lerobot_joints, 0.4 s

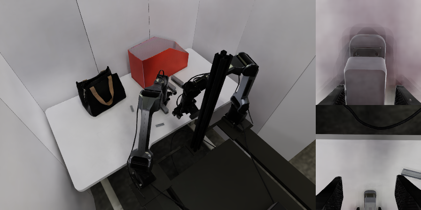R joints 68 97 -63 -9 59 -106, 128 -23 128, 13 -1 -99, -2 100 -2, 48. L joints -47 134 -101 2 62 -49, 317 -17 12, -3 2 -100, 2 -100 -2, 43. Camera -331 437 992, 53 -35 -78, -55 -84 0
{"right_j1.pos": 67.5, "right_j2.pos": 96.8, "right_j3.pos": -62.8, "right_j4.pos": -9.5, "right_j5.pos": 59.4, "right_j6.pos": -106.4, "right_grip.pos": 48, "left_j1.pos": -47.0, "left_j2.pos": 133.5, "left_j3.pos": -100.5, "left_j4.pos": 1.8, "left_j5.pos": 61.7, "left_j6.pos": -48.7, "left_grip.pos": 43}

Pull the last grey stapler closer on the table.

{"right_j1.pos": 67.5, "right_j2.pos": 96.8, "right_j3.pos": -62.8, "right_j4.pos": -9.4, "right_j5.pos": 59.4, "right_j6.pos": -106.4, "right_grip.pos": 48, "left_j1.pos": -46.7, "left_j2.pos": 133.2, "left_j3.pos": -100.5, "left_j4.pos": 2.0, "left_j5.pos": 61.6, "left_j6.pos": -48.8, "left_grip.pos": 43}
